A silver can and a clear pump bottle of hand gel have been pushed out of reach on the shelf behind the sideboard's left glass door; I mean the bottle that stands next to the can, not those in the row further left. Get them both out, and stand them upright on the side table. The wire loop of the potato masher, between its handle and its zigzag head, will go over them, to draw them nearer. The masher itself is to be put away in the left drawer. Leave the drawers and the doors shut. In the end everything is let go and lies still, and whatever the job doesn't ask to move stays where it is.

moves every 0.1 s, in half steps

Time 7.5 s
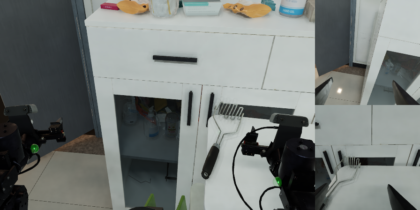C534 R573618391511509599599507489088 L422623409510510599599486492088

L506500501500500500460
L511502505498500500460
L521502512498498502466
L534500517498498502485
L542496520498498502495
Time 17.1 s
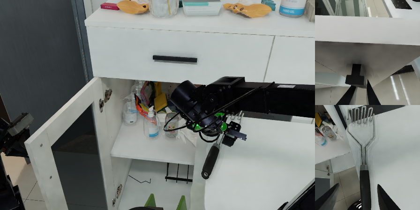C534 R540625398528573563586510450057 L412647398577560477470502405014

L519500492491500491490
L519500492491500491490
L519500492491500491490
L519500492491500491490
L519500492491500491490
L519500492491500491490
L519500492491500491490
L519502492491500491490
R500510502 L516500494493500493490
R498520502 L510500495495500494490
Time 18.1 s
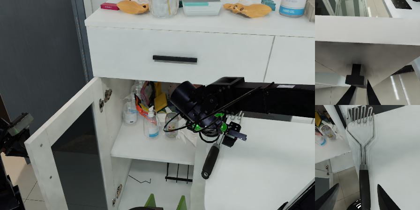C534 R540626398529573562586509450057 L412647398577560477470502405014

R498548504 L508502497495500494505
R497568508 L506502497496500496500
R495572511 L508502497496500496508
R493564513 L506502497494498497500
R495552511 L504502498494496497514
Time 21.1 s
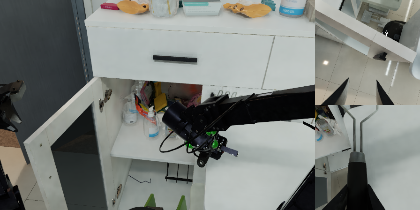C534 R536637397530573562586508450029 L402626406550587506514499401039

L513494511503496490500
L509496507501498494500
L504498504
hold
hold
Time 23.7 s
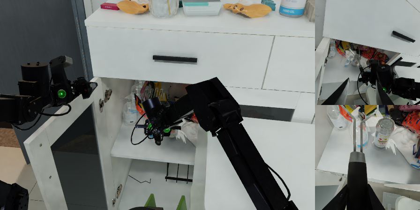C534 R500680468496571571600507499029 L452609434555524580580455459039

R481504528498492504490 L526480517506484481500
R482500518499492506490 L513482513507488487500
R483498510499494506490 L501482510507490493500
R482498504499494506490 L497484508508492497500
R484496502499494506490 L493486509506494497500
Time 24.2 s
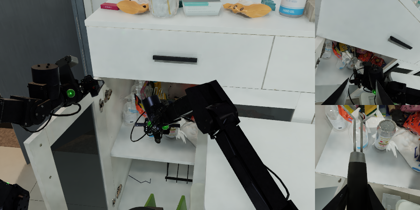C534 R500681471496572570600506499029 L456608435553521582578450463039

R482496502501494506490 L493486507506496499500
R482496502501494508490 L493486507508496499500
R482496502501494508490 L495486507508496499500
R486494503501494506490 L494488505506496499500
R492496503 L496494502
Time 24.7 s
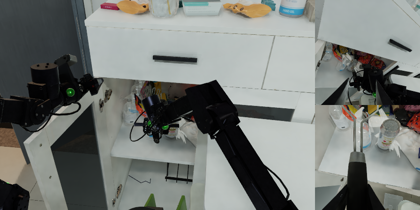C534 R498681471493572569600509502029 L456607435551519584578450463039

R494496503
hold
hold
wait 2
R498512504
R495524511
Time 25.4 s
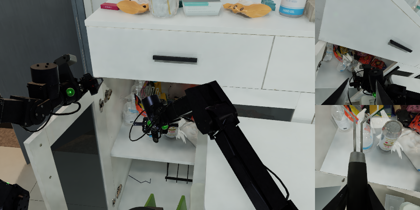C534 R497682472491571570600510502029 L455607435551519584579450463039

R497556510
R499580508
R502586504
R502580500
R498566504
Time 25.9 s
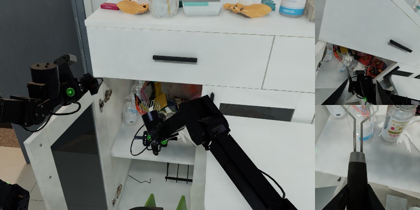C534 R497700473492572569600509502029 L455607435551519584579450463039

R498560504
R498560502
R500562502
R500554496
R499544490
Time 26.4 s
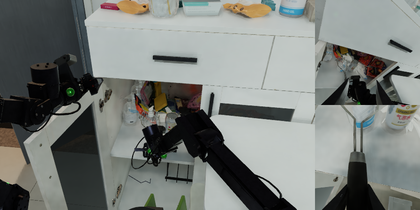C534 R497715472492572569600509503029 L455607435551519584579450463039

R494524481
R489510471
R485506451
R480498442
R478494440
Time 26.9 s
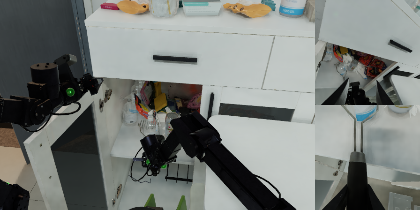C534 R496719462492572569600508503029 L455607435551519584579450463039

R478492440
R480492438
R479492436
R482494440
R482496444
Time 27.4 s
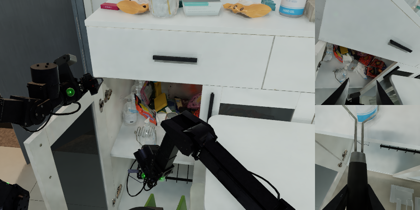C534 R492719447492572569600509503029 L455607435551519584579450463039

R488494459
R491494473
R497492488
R500494496
R500494498
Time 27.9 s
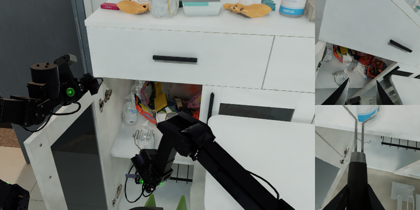C534 R490719443491571569600509503028 L455607435551519584579450463039

R500494498
R500494498
R500494498
R502496498
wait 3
R503488506
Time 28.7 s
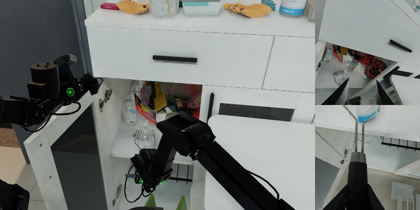C534 R490718443491571570600509503028 L455607435551519584579450463039

R505478512
R505446512
R507424509
R503402508
R502396504
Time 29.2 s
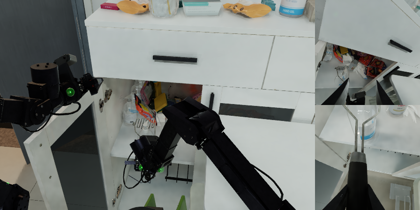C534 R490701445491571570599510502028 L455607435551519584579450463039

R504396500
R504398498
R514412517498506496490
R524428536498514496490
R554474573497526494490
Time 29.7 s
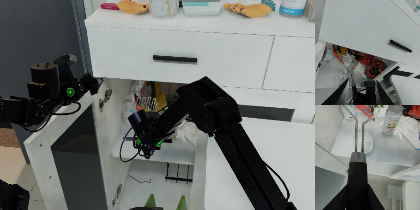C534 R491678451495570571600510497028 L455607435551519584579450463039

R573510601497534494490
R584544592497528494490
R583562566493516495490
R559554548496506496490
R540540540
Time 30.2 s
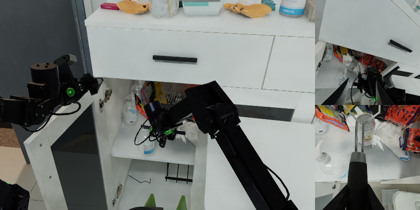C534 R509685469510570570598507479028 L455607435551519584579450463039

R521528528
R512520519
R503512510
R499508506
R498508504
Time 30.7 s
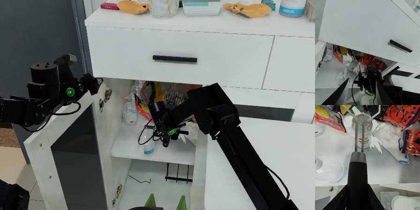C534 R511687472510570570598507480028 L455607435551519584579450463039

R498508502
R500508502
R500508502
R500506502
hold
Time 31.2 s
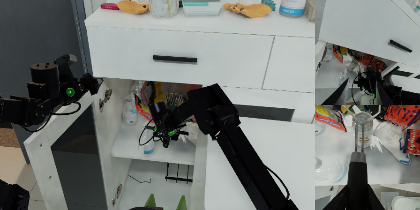C534 R511688472509571570598507481028 L455607435551519584579450463039

hold
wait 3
R500514500
R500528498500500498490
R500554496
R500568496500502496490
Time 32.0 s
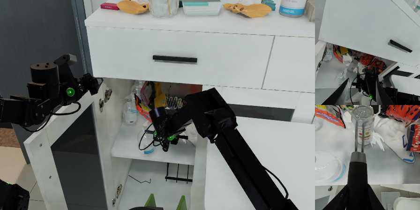C534 R511696472509571570598507481028 L455607435551519584579450463039

R500570498
R502564498
R500558502
R500560502
R502552496
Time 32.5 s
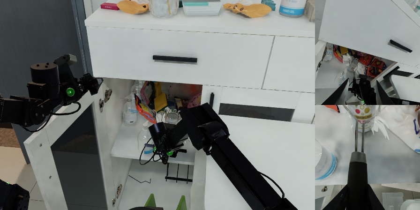C534 R511712472509571570598506481028 L455607435551519584579450463039

R503544490
R500524482
R497510472
R494502458
R491498451
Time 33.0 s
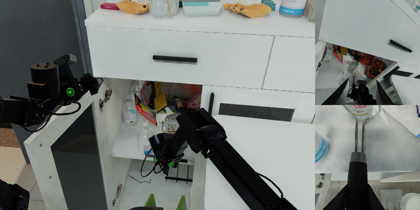C534 R511719464510571570598505481028 L455607435551519584579450463039

R488492445
R490492439
R489492437
R489492437
R491492435
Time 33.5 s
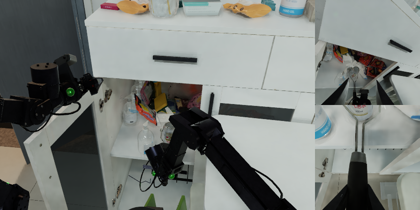C534 R509719449510571570598505482028 L455607435551519584579450463039

R491492435
R494494440
R494494444
R498494458
R499494472
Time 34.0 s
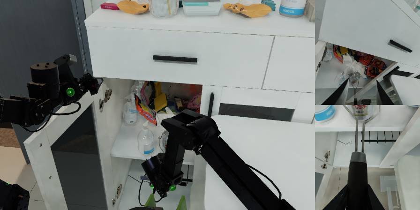C534 R508719437509571570598505482028 L455607435551519584579450463039

R503494486
R503494494
R504494498
R504494498
R506494497
R506494497
R504496498
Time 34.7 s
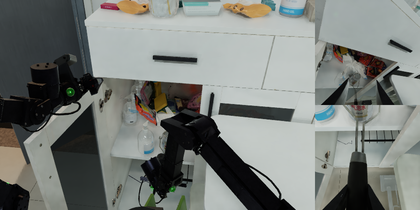C534 R508718436510570570598506481028 L455607435551519584579450463039

R504498498
hold
hold
hold
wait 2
R501492508
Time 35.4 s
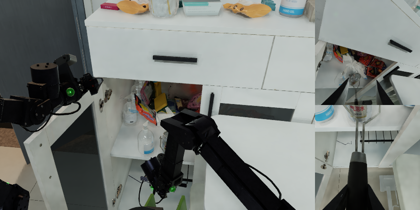C534 R508718436510570570598505480028 L455607435551519584579450463039

R502482516
R502452518
R501428514
R499408508
R498400504
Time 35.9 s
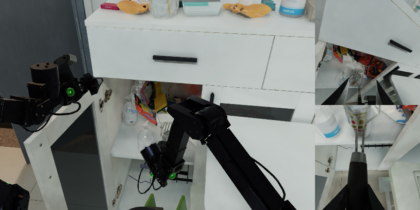C534 R508702438511570571598505480028 L455607435551519584579450463039

R500396500
R500394498
R498406462
R496416426
R495426396
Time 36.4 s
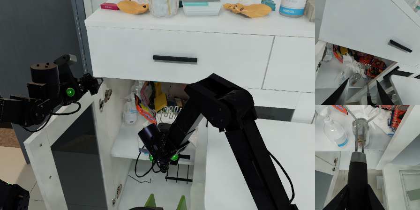C534 R508677429510570571598505481028 L455607435551519584579450463039

R495428390
R503422393
R509418396
R527404413502502502490
R541398425
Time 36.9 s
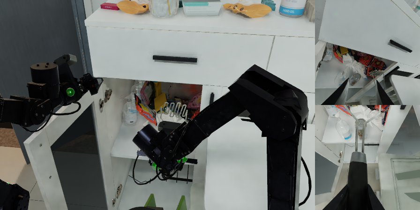C534 R509655405507569572598508482028 L455607435551519584579450463039

R555390448502500500490
R560388462502498498490
R563386471502496498490 L511500505497500494500
R562384478502492498490 L523498510495498486500
R555380484504486498490 L551494523489496469500
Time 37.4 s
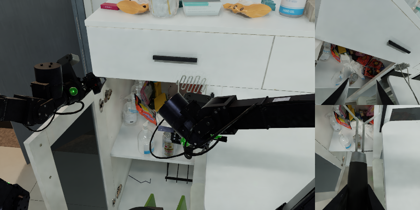C534 R523624397503566575598512485028 L459607437552518584576445465039

R545378487504480498490 L572490533483492455500
R538378494506472495490 L591484541478490442500
R532376499508466495490 L597480546475488434500
R525374507510460497490 L601482548475488430500
R521372512510456497490 L601482548473488430500
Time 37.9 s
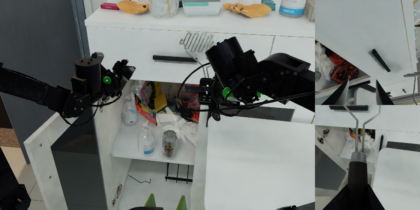C534 R534592397487559580599513506028 L483604447553509584545412482039

R510380523510450499490 L595484545475490434500
R501390530510444499490 L587486541476490438500
R490404539508440499490 L571490541479492450500
R484414544506438501490 L559492542484492461500
R480432540504442504490 L543496542489494475500
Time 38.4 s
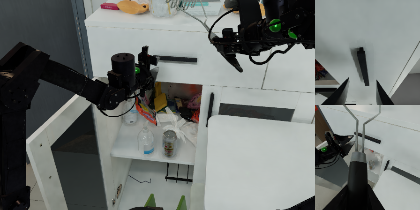C534 R538567407460554574591512540028 L503601457550502587508400497039

R479444534504448504490 L534500541492496483500
R478458524502458504490 L530502539493498491500
R480466516503466506490 L526506540495498494500
R483478508503474506490 L517510530
R484482506503480506490 L508510521
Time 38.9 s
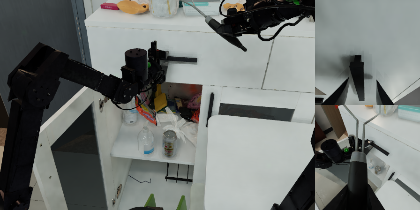C534 R538559412445553565581512558028 L510601466549500587501400500039

R484488504503486506490 L501506512496500500460
R484490502503488506490 L499504506498500500460
R486492499503490506490 L500506502498500500476
R486492499503490506490 L498500502500500500487
R486492499503490506490 L498500502500500500487
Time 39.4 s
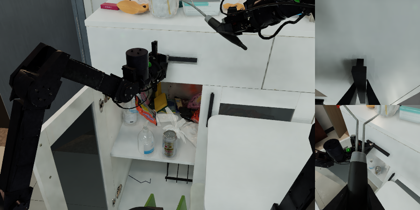C534 R537559412444553564579512560028 L510601466549501587501400501013

R486492499503490506490 L498500502500500500487
R490494501502492504490
R494494503
R496496502
R498498502
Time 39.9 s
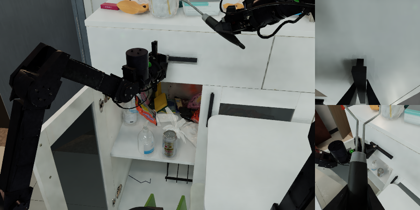C534 R536558412441551562577513563028 L510601466549501587501400501013

hold
hold
hold
L497500488
L493500475
L487502437
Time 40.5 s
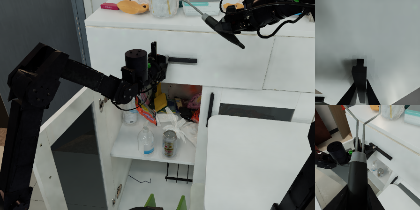C534 R536558412440551562577513563028 L510601463550500587500400500013

L482502407
L478500384
L477500376
L477500372
L477498372
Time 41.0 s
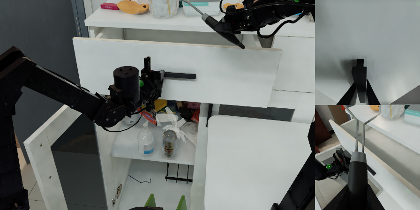C534 R536558413440551562577513563028 L505601435550501587501400501013

L477498372
L477498372
L478498382
L481496391
L483496413
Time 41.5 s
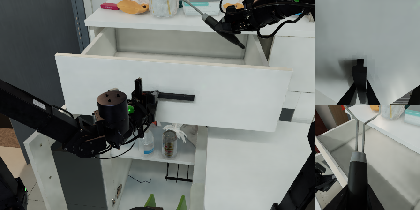C534 R536558413440551562577513563028 L500601407549501587501400501013

L486496427
L491496453
L493496469
L496496484
L497496492
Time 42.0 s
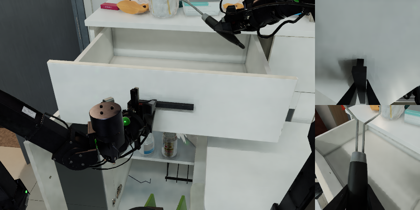C534 R536558413440551562577513563028 L499601398549501587501400501013

L498494496
L498494496
L498496496
L498496496
L498496496
L498496498
L498496500
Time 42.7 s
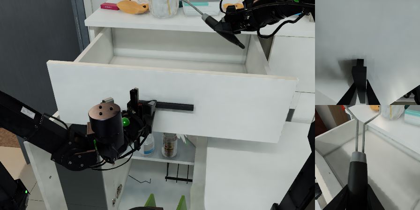C534 R536558413440551562577513563028 L499601398549501587501400501013

L500496500
L500496500
L500496502
L500496502
L500496502
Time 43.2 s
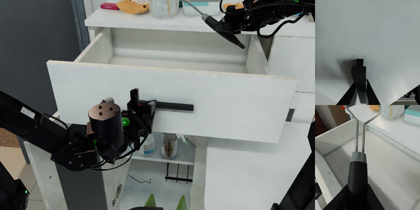C534 R536558413440551562577513563028 L499601397549501587502400500013

hold
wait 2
R495508509498494500490
R490516517498490500490
R478536540498474496490
R470550557498462496490
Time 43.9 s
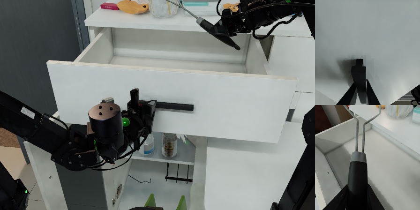C534 R533563419435552555570513571028 L499601397549501587502400500014

R464580564493454491490
R464596560493452487490
R468608541492460483490
R474618525490468479490
R481612512494476481490
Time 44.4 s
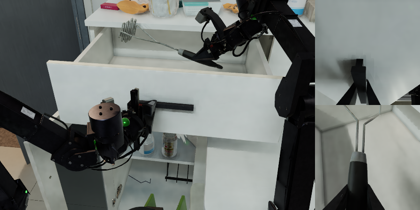C534 R526589432429564529547513587028 L499601397549501587502400500014

R489612507496482482490
R490592505503488490490
R492574503507490493490
R494548501508492497490
R496530500508494499490
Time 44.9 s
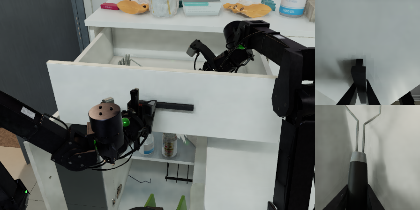C534 R525610433431569523540510591028 L499601397549501587502400500014

R496522496506496499490
R495520494
R495512494
R497508494
R499500494
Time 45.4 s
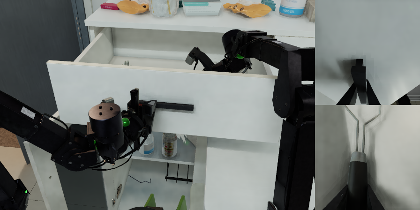C534 R524615433431568524539507592028 L499601397549501587502400500014

R499496494
R499496492
R499498492
R499496494
R499496494
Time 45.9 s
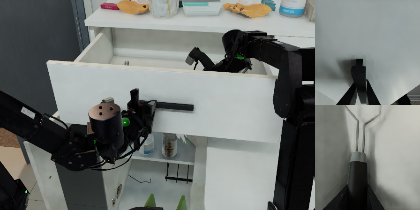C534 R524615433431568524539507592028 L499601397549501587502400500014

R499498494
R498498496
hold
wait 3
R500500500500500500523
R500500500500500500523
